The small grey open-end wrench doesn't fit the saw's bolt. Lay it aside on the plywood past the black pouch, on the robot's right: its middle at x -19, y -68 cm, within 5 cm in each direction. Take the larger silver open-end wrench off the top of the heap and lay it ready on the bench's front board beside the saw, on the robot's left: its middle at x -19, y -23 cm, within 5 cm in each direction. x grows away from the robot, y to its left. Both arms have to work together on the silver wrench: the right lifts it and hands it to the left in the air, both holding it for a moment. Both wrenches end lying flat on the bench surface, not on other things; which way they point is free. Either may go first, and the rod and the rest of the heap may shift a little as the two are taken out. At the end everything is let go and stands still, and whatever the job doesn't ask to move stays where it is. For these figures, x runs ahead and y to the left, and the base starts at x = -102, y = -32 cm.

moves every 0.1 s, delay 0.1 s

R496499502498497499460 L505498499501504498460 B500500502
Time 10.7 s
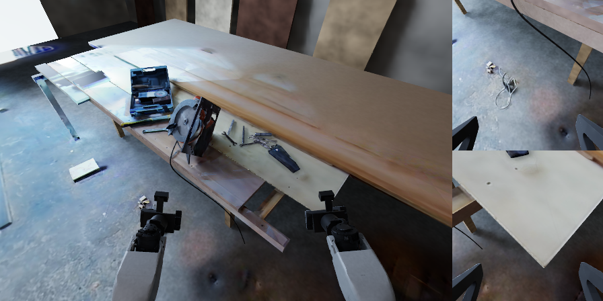C544 R586686362507562578599484503089e580652212 L441686361493562578599513498089e449652210 E500544

R491499502495494498460 L509496496502508496460
R484497507492491496462 L520491492504513494471
R480495511490489495483 L525488488505516494491
R486495509494492497500 L516493490503510497500
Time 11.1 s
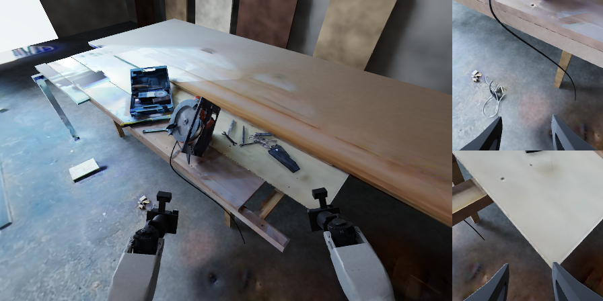C544 R580686364503568573597481514038e585651215 L448683360508559581599506485045e446651208 E500544

R488493510495492497500 L518493490503510496500
R483497508491490496500 L526488489505514494500
R485500505492492497500 L520490491503511495500
R489492512495493496500 L516492491503511496500
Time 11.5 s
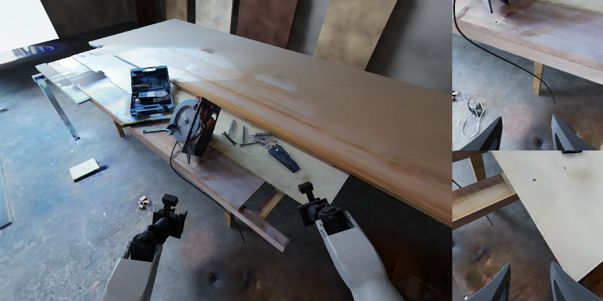C544 R571685367496577564593480531037e590650225 L460678356529552581594500466045e439650204 E500544

R484494511492491495500 L524489490504514494500
R483499505492493498500e434508513 L516491492503510496500
R473498507490492498500e427506519 L519492491503510496500
R460500507487488498500e438500528 L527488489505515494500
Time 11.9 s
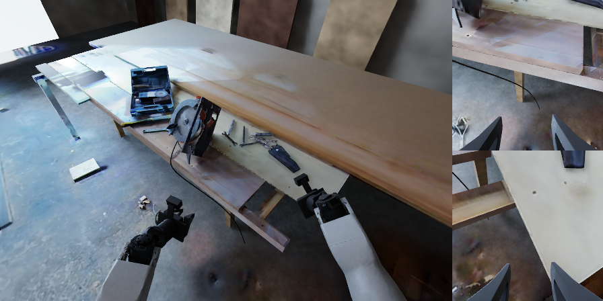C544 R571683371497580560588474540037e583650232 L466675354543546578588497453045e434649203 E500544

R467500506489491499500e452498524 L521491491503511496500
R470494511490491498500e471494530 L516491492503510496500
R470492514491489497500 L524487490505514494500
R481494509494493499500 L517490493503511496500
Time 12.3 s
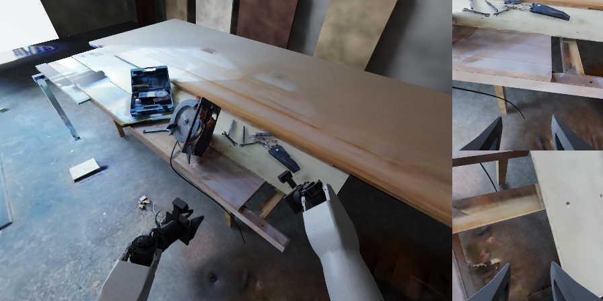C544 R556683374491589546579479557037e570649241 L478670349561536570577494436045e431648203 E500544

R490494510494494497500e493493522 L518491494503510496500
R486498509491492495500e494491527 L525487491504514494500
R479499506493493499500 L517489494504510495500
R476492511495492499500 L519489494504510495500
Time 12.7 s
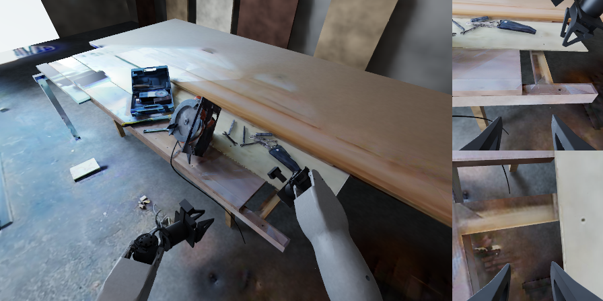C544 R551682377492593535572481567037e569645251 L487666346574529560565492424045e429647206 E500544

R479493511492490497500e490488528 L525487491505514494500
R487498507493493497500e483491520 L518491493503511496500
R481492511495494498500 L519488495503510496500
R471495509492489498500 L524485492505514494500
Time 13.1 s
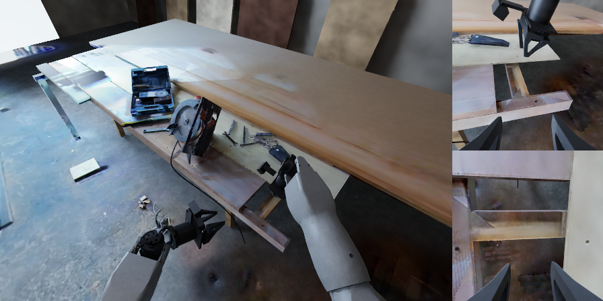C544 R546680381493596527563483576037e567641261 L495662343584521550552493415045e428647210 E500544

R480498506493492498500 L518489494504511495500
R488492511495494497500e484488520 L516490496503509496500
R487494509494494497500e481487520 L517489495503510495500
R476499505493493499500 L519490494503510495500
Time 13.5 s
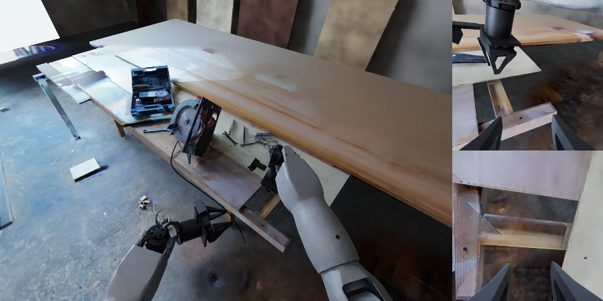C544 R541680384497599516553488584037e564637269 L503659339593513536536494407045e428647214 E500544

R478496503496495501500 L512492498502506497500
R488496504496496500500 L508493498502506497500
R492498503495495498500 L510494496502507497500
R492500502495495498500 L510494498503507497500
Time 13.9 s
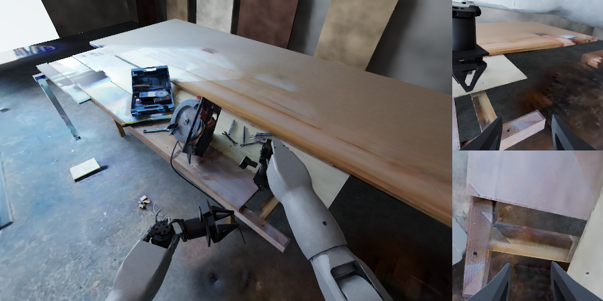C544 R534679385497600509546493589037e560632275 L507657338596509527527496404045e429647218 E500544

R491497503497496499500 L509493497502506497500
R492498502497497499500 L507494499502505497500
R492499500497497500500 L505496498501504497500
R491499500496496500500 L506496498501505497500
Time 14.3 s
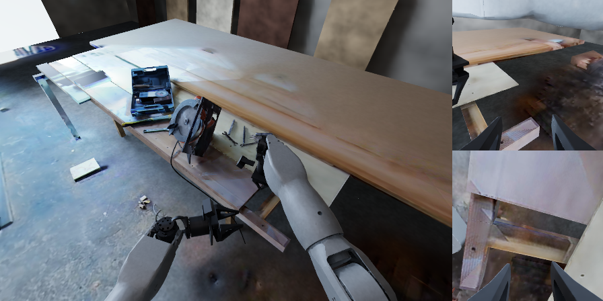C544 R533678387500600505541495591037e559629279 L510655337598505520520498402045e429647222 E500544

R491499500495495499500 L507495497502507496500
R492498501496496499500 L507495499502507497500
R493497501 L503496501501503498500
R495499499 L501497501
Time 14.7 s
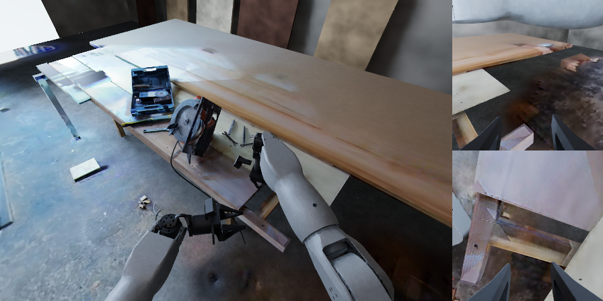C544 R531678388501600501537498593037e558626282 L513654337599501512512500401045e430647225 E500544

R496501497
R497502496
R497502497
R498501498
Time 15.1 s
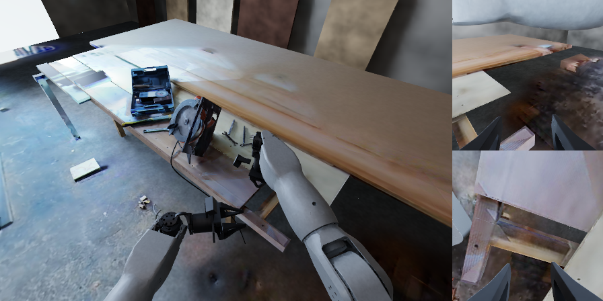C544 R531678387501600501536499593037e558626282 L513653337599501512512500401045e431647225 E500544

hold
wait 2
B505499500
B510498500
B515497500
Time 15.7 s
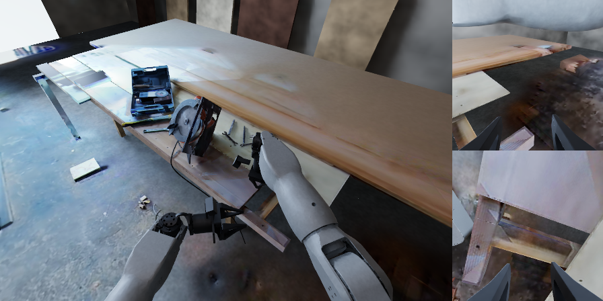C544 R530678387501600500536499593037e558626283 L513653337599500512512500401045e431647226 E500544

B518497500
B520496500
B520496500
B520496500
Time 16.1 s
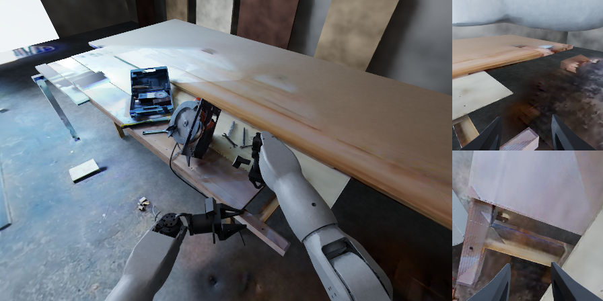C544 R535680388501600500537499593037e562628283 L517655337599500511511500401045e434649227 E500544

B520496500
B520496500
B519496500
B519496500
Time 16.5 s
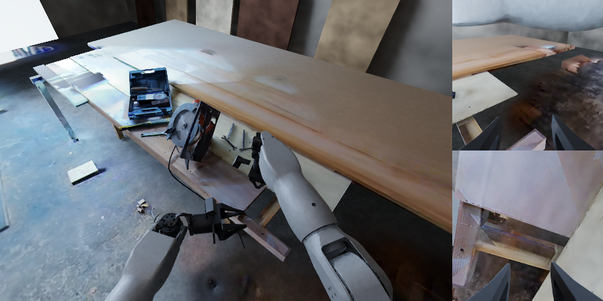C544 R530681385501600500537499593037e557629280 L512657335599500511511500401045e429651224 E500544

B519496500
B520496500
B520496500
B520496500
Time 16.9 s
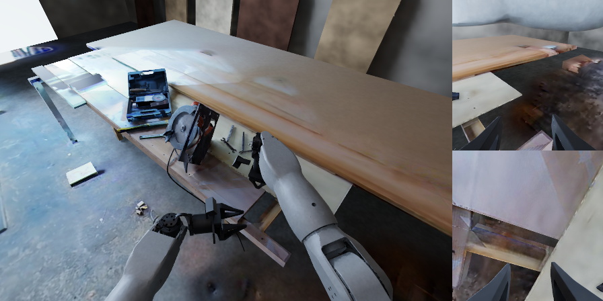C544 R532681387501600500537499593037e559629282 L514656336599500511511500401045e432650225 E500544

B520496500
B520496500
B520496500
B520496500
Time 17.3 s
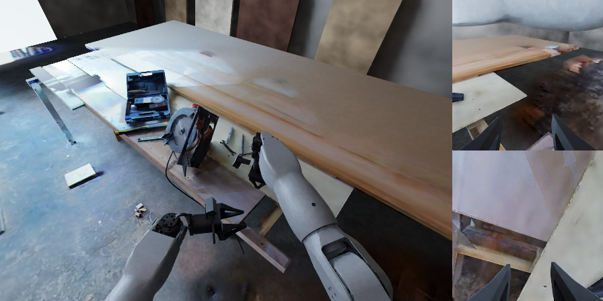C544 R532680387501600500537499593037e559628282 L514656337599500511511500401045e432650226 E500544

B519496500
B519496500
B519496500
B520497500
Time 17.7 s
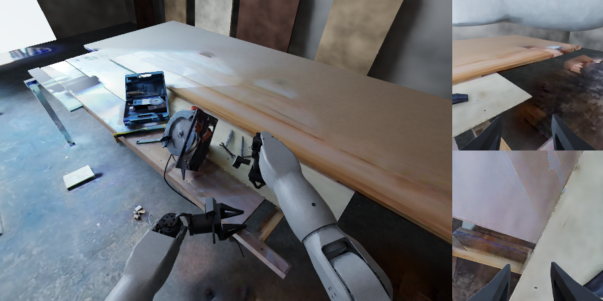C544 R532682390501600500535499594037e561630285 L515657339599500513513500401045e435651226 E500544

B520496500
B520496500
B520496500
B520496500
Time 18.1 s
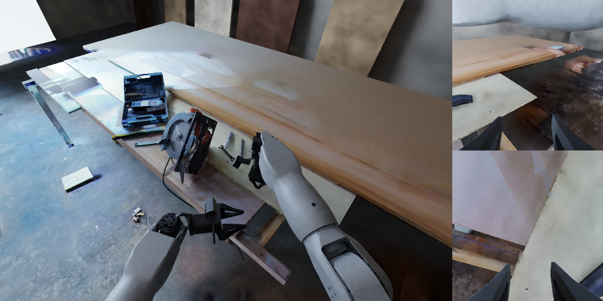C544 R531680387501600500537499593037e558628282 L513655337599500511511500401045e430649226 E500544

B520496500
B520496500
B519496500
B519496500
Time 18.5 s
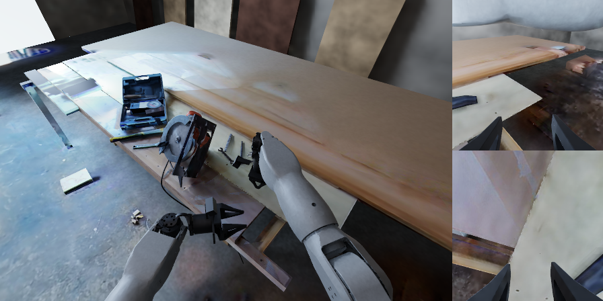C545 R533680385501600500537499593037e560629280 L515656335599500511511500401045e432650225 E500544

B519496500
B520496500
B520496500
B520496500
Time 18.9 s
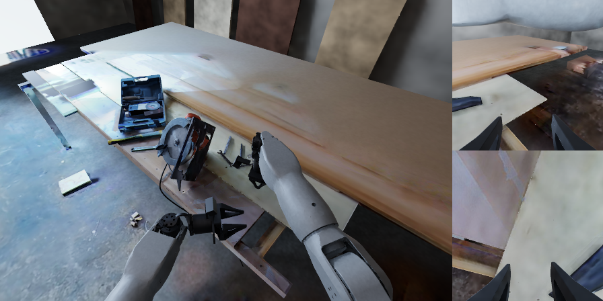C544 R532681386501600500537499593037e559629282 L514656336599500511511500401045e431650225 E500544

B520496500
B520496500
B520496500
B520497500
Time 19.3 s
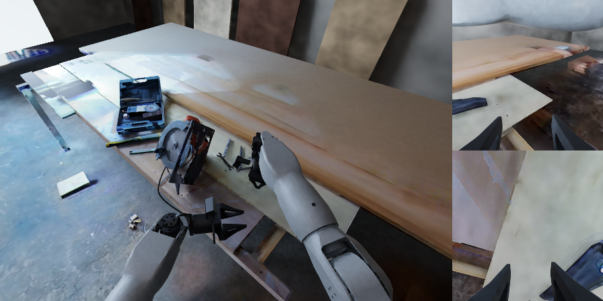C545 R529685387501600500538499593037e555633282 L511660336599500510510500401045e427654227 E500544

B519497500
B519496500
B519496500
B520496500
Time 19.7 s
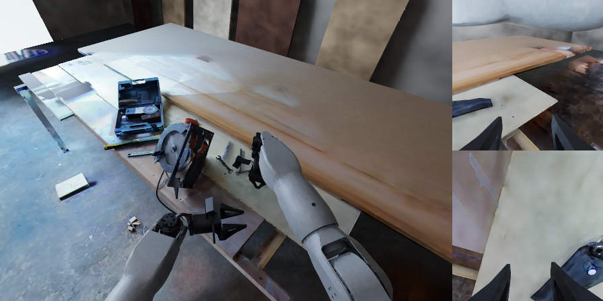C545 R532680386501600500536499593037e560628282 L515655336599500512512500401045e432649225 E500544

B520496500
B520496500
B520496500
B520496500
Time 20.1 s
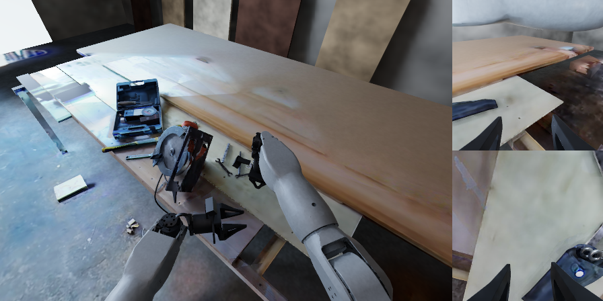C545 R532680385501600500537499593037e560628280 L515655334599500511511500401045e432649223 E500544

B520496500
B519496500
B519496500
B519496500
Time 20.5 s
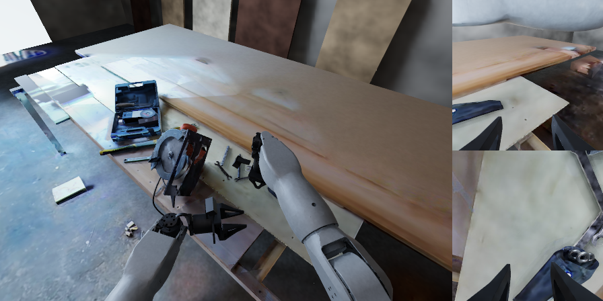C544 R528681387501600500537499593037e555629282 L511657336599500511511500401045e428651226 E500544

B520496500
B520496500
B520496500
B520496500
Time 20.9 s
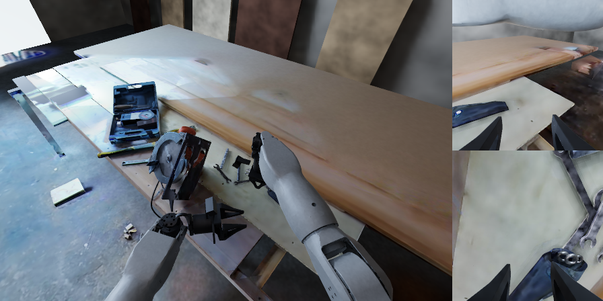C544 R531678383501600500537499593037e558626278 L513654332599500511511500401045e431648222 E500544

B520496500
B520496500
B519496500
B519496500
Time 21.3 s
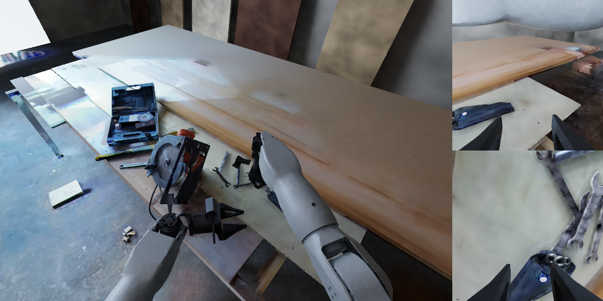C544 R529683386501600500537499593037e556631281 L512659335599500511511500401045e429653224 E500544

B519496500
B520496500
B520496500
B520496500
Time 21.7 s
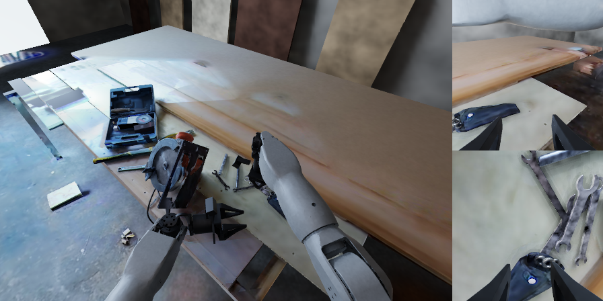C543 R535677389501600500537499593037e562625284 L517652338599500511511500401045e434646228 E500544

B520496500
B520496500
B520496500
B520496500
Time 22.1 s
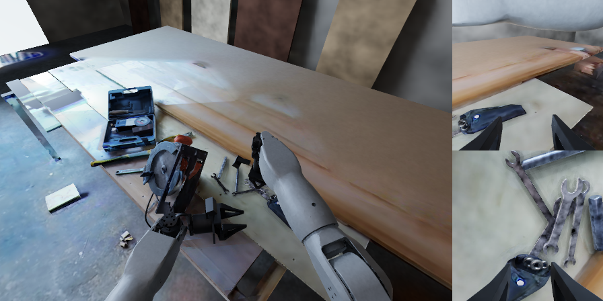C545 R532680386501600500537499593037e558628281 L514655335599500511511500401045e431649225 E500544

B519496500
B519496500
B519497500
B520497500
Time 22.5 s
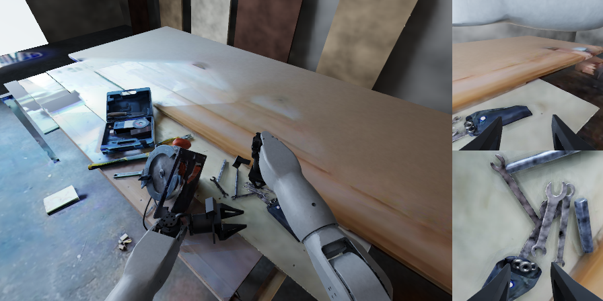C545 R530677389501600500538499593037e556625284 L512652339599500510510500401045e428646229 E500544

B520496500
B520496500
B515497500
B510498500
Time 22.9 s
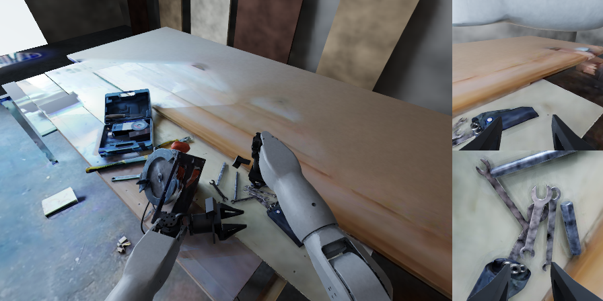C545 R533681383501600500538499593037e559629278 L515657332599500510510500401045e431651222 E500544

B505498500
hold
hold
hold
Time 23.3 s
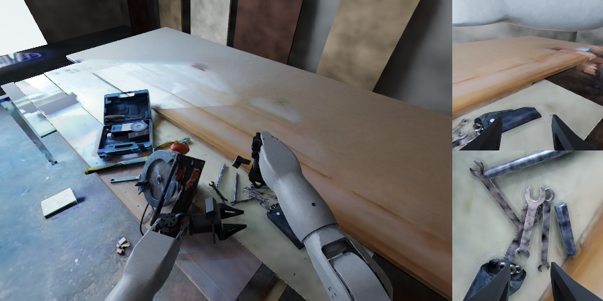C544 R530681384501600500537499593037e557630279 L512657334599500511511500401045e429651223 E500544

hold
R504507496500503500500
R510515492500506500500
R511525489499507500500
R510529490499506499500
R507525493499505499500
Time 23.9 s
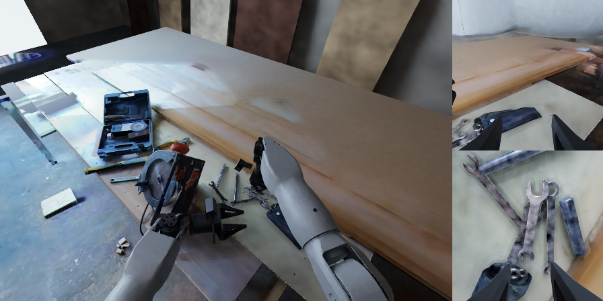C544 R532688382501600501544499590037e557632276 L512657334599500511511500401045e429651223 E500544

R504520495499505500500
R503515496500504501500
R500512496
R499508497500502500500
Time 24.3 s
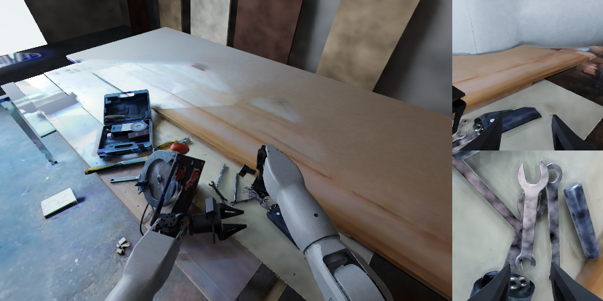C544 R535693381502600501548499588037e556633275 L512657334599500511511500401045e429651223 E500544

R498507498
R498507499500503501500
R499508499500503501500
R500509498499503500500
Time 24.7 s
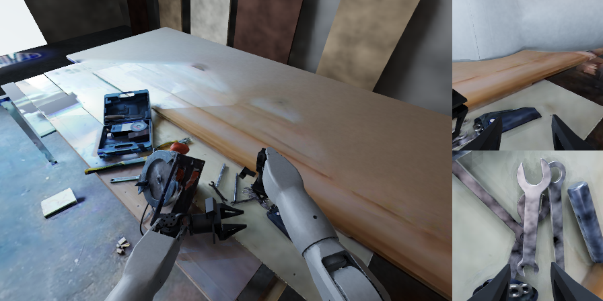C544 R535696380501600501551498586037e556633274 L512657334599500511511500401045e429651223 E500544

R499510497499503500500
R498506499
R497502500
R498501499
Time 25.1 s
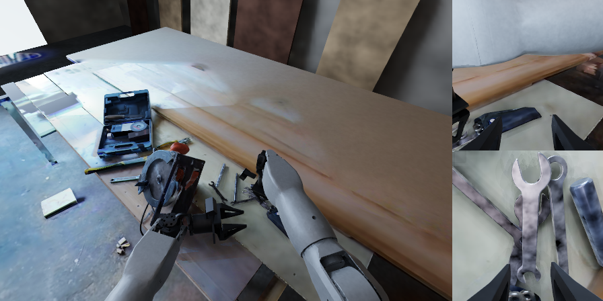C544 R535699380502600500553499585037e555633274 L512657334599500511511500401045e429651223 E500544

hold
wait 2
R499503500
R499505500
R498508499
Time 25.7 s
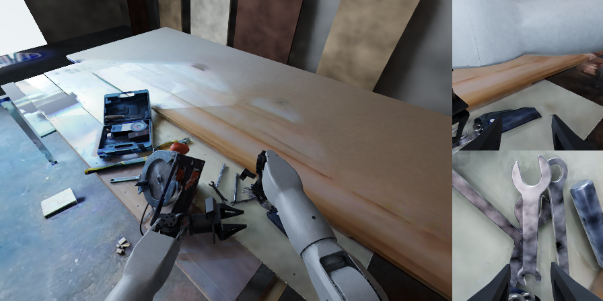C544 R535700380502600501554499584037e554633274 L512657334599500511511500401045e429651223 E500544

R498508499500500501500
R498506499
R499504499
R500504499
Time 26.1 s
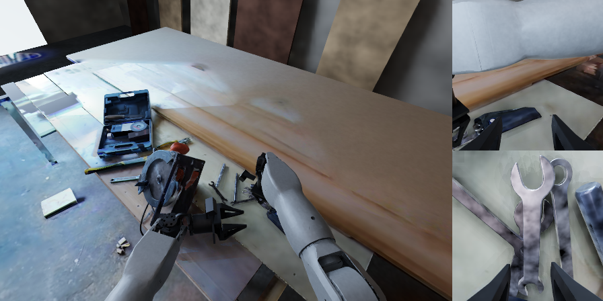C544 R535702380501600501554499584037e554633274 L512657334599500511511500401045e429651223 E500544

R500505500
R500504500
hold
R500500500
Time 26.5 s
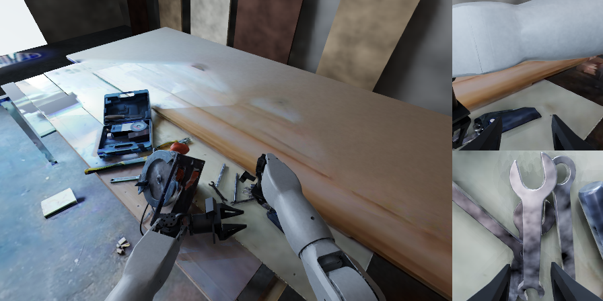C544 R535703380501600501554499584037e553633274 L512657334599500511511500401045e429651223 E500544

hold
hold
hold
R500500500500500500462
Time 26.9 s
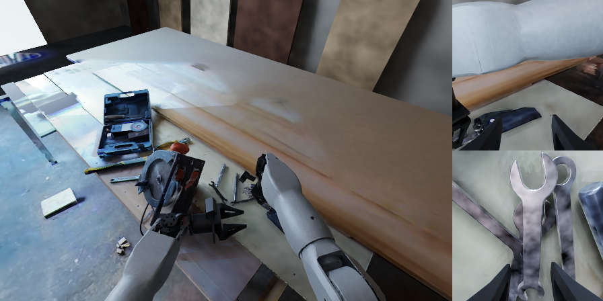C544 R535703380501600501554499584037e553633274 L512657334599500511511500401045e429651223 E500544

R500500500500500500462
R501500500500500500475
R501500500500500500475
R501500500500501499475
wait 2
R500497500
R500493500
R500483499501499504490
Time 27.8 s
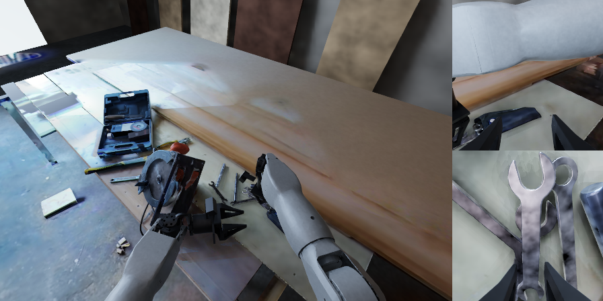C544 R535703380501600500554500584026e554634273 L512657334599500511511500401045e429651223 E500544

R499476498503497509490
R502473497504495513490
R504476493504495516490
R502478489504495517490
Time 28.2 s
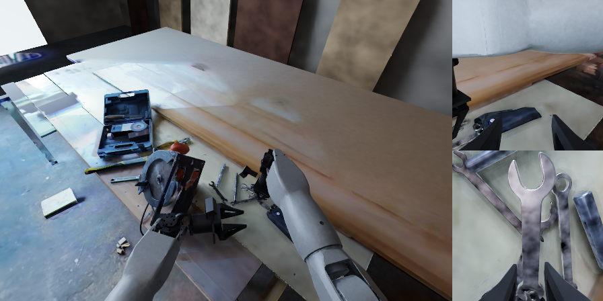C544 R533694379486599504549504587026e556636270 L512657334599500511511500401045e429651223 E500544

R500479487504494517490
R497480484504494518490
R497480483504494518490e521513480
R498481480504494517490e525513479
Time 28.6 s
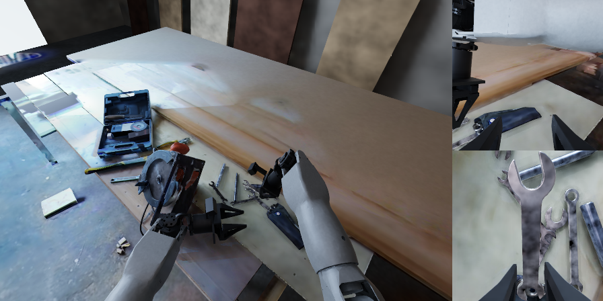C544 R530684373457590507539511591026e561642262 L512657334599500511511500401045e429651223 E500544

R504484480505494515490
R503486479505495516490
R496487476504494518490
R492489473503493518490e517510477
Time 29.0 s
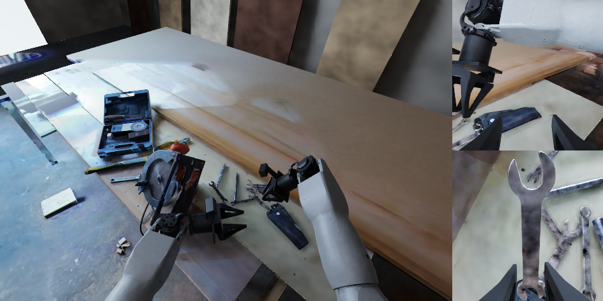C544 R532678366437577509529512595025e567646254 L512657334599500511511500401045e429651223 E500544

R491489473503493518490e521509478
R499492474504493516490
R504493477505495516490
R495493474504494517490e511507478
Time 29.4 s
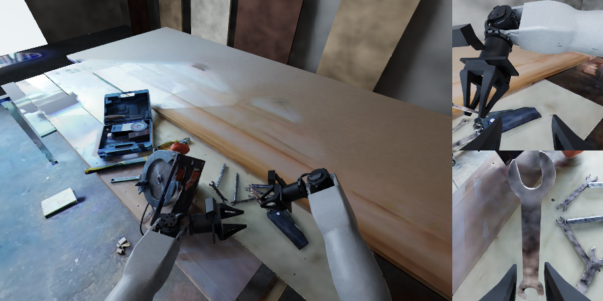C544 R530674357419558506517512598025e571650245 L512657334599500511511500401045e429651223 E500544

R490494472504493518490e514506479
R493496472504493517490
R499497475504495516490
R497498484502496510490e514502489
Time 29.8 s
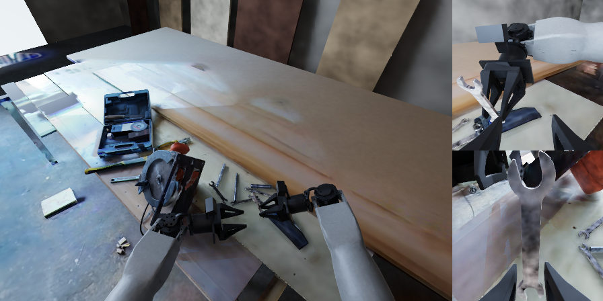C544 R527671347407535502505508600025e574652238 L512657334599500511511500401045e429651223 E500544

R492498485501496509490e518501491
R496499484502495509490
R503498487503497510490
R499501489501498506490e516500494
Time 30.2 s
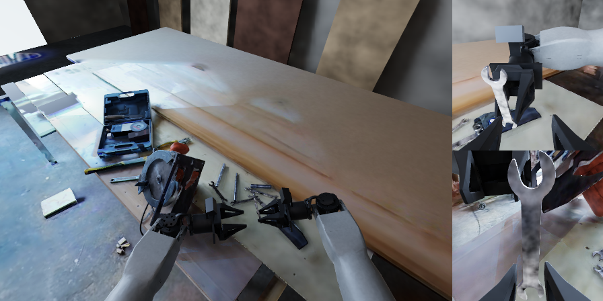C544 R524670342403522498499505600025e578652235 L512657334599500511511500401045e429651223 E500544

R495501490500498506490e520499495
R500501490501496506490
R505499494502497507490
R499499493502497507490e512498499
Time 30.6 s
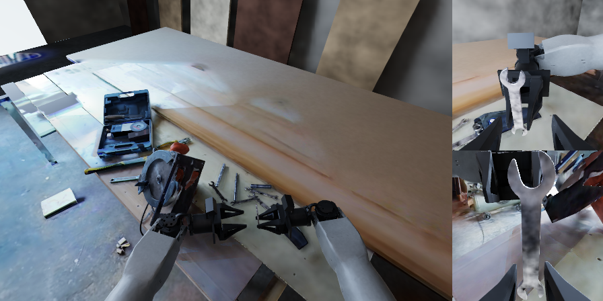C544 R523671338401513494495504600025e582652233 L512657334599500511511500401045e429651223 E500544

R495497493502498506490e517498500
R499499493502497506490
R504498496502497508490
R500499497501498505490e507498504
